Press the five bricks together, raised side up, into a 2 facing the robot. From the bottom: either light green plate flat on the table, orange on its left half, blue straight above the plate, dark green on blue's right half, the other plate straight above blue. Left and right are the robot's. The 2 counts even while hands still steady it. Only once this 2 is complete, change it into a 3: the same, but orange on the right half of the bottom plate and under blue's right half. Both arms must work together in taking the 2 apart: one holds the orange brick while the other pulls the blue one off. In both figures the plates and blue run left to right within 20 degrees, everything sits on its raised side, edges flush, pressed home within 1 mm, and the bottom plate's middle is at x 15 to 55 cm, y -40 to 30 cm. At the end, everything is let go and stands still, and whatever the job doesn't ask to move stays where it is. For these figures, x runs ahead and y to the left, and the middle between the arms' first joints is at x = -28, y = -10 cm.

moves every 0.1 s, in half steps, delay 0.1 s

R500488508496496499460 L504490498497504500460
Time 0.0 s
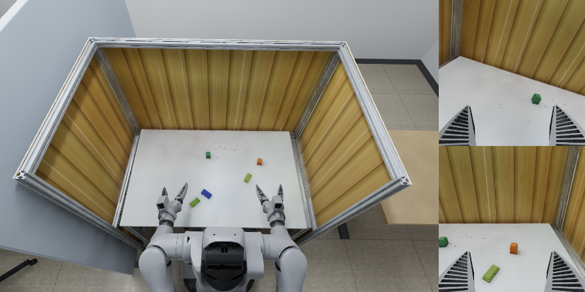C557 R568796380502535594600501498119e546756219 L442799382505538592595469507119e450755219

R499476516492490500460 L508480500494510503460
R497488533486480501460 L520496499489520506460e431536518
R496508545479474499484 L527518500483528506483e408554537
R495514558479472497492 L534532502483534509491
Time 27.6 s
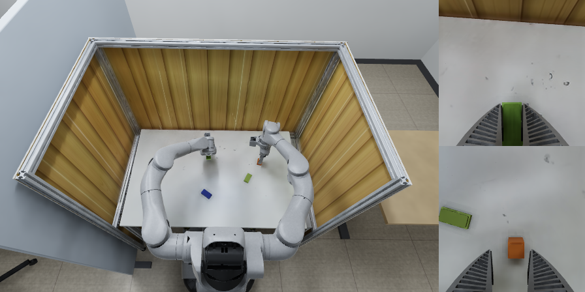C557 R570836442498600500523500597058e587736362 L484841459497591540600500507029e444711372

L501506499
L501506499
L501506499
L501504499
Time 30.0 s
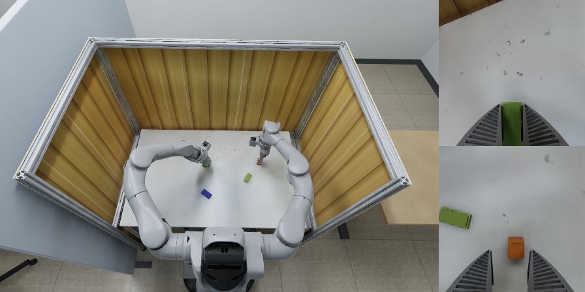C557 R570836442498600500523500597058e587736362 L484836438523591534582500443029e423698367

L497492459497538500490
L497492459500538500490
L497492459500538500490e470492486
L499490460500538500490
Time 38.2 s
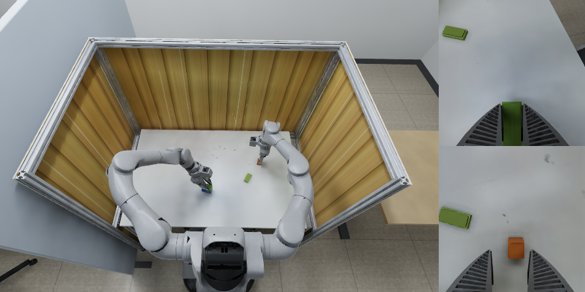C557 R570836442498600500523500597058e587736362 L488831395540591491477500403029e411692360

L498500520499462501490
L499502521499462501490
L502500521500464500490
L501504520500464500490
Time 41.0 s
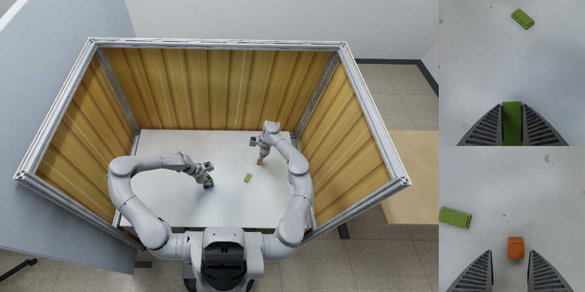C557 R571836442498600500523500597058e587736362 L489836405539591512531499405030e406699359

R508510512 L474500492500500500527
R508536512501498499500 L448498485500500500505
R502532504e485508502 L438496481504500490500
R497514500 L443496485506498481500
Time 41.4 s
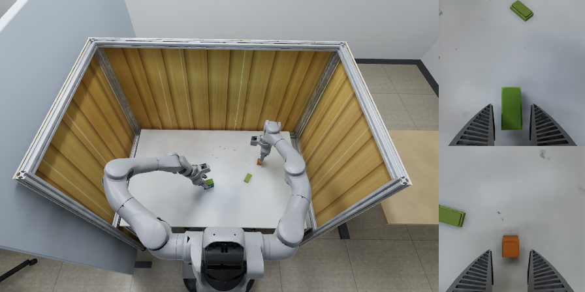C557 R572840443499600500523501597058e584738362 L481837402540591513529500404057e400700354

R496496507 L464496489504496484500
R496496504 L480498495508498477500e441538440
L484506496510500466500
L480520487507496460500
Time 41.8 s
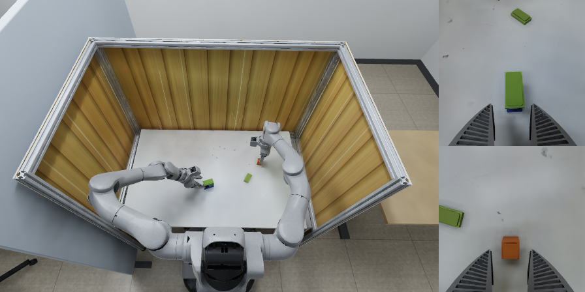C557 R572839444499600500523500597058e583737363 L475838401555582517529501404057e388707343

L483520492508496461500
Re503486503 L487522491511496461500
Re503484503 L487524491510498463500
R500492508 L490520488505498477500
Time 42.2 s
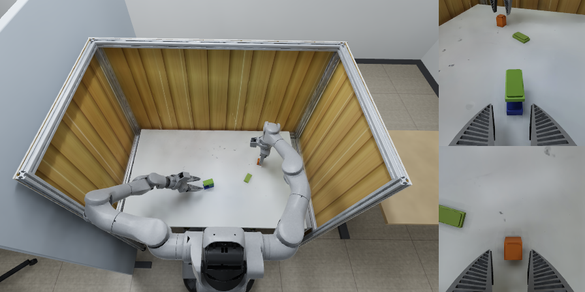C557 R572840443499600500523500597058e584736363 L473840401572565524531501405057e383717337

L494518489504500481500
R503504497 L498510496506500479500
R503504497 L497516492505500480500
L498514490502500486500
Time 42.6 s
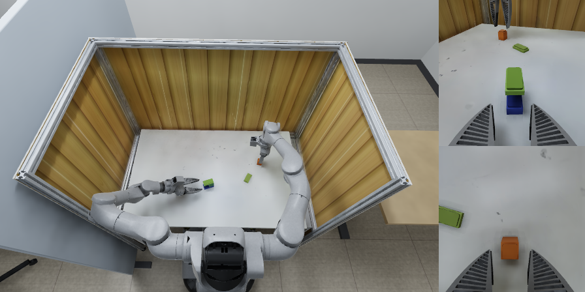C557 R572839444499600500523500597058e583736363 L472843400582550527531501405057e386728339

L500514492502500486500
L498510496504500481500
Re503486503 L498516490505500480500
Re503486503 L500516489502500489500
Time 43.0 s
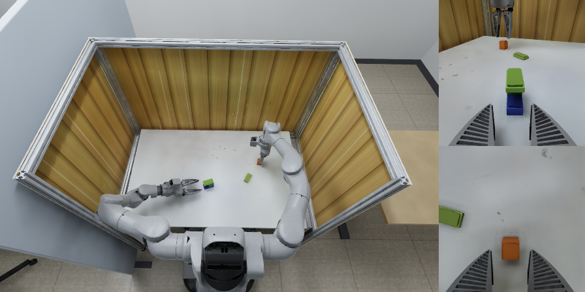C557 R572840443499600500523500597058e583735363 L471843400587541529532500405057e389736342

R497492509 L501512487
hold
R504504496 L500498503
R501504496 L500498503
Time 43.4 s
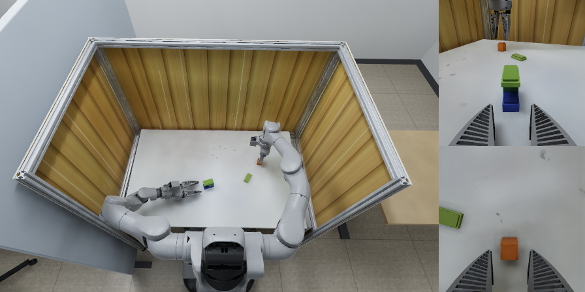C557 R572839444499600501523500597058e583734364 L471846398588538529531500405057e392742342

L499498504
L500498503
hold
hold
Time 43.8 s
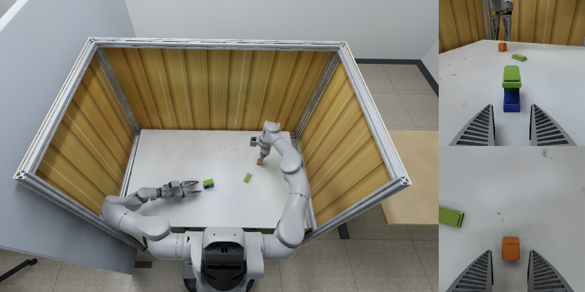C557 R572839444499600500523500597058e583734364 L471845399588538529531500405057e392742342

R500514500
R500524500
R498524496
R498522496
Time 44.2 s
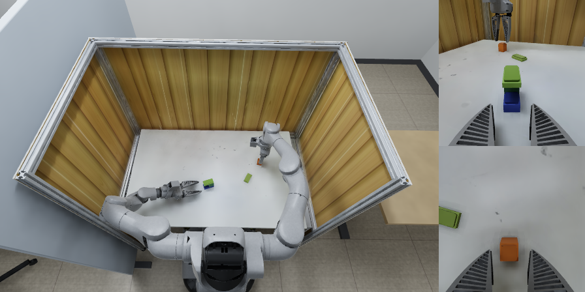C557 R572842444499600501523499597058e582735364 L471845399588538529531500405057e392742342

R499522499
R497520497
R497514497
R499512499
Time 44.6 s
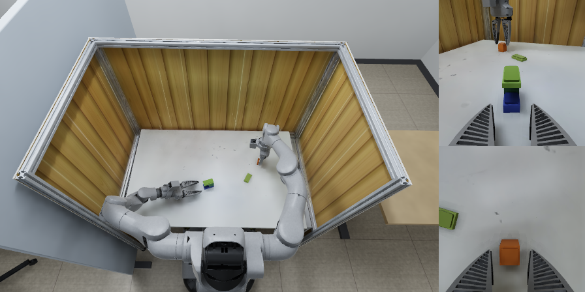C557 R572845444499600501523500597058e580738363 L471845399588538529531499405057e392742342

R499512499
R497514497
R499510499
R499510499
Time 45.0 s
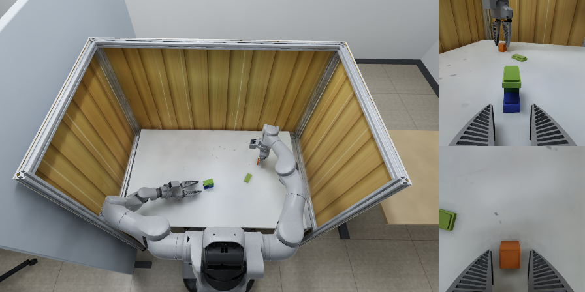C557 R572847444499600501523500597058e579740363 L471845399588538529531500405057e392742342

R499510499
R499508499
R501504499e501494501
Re504492501
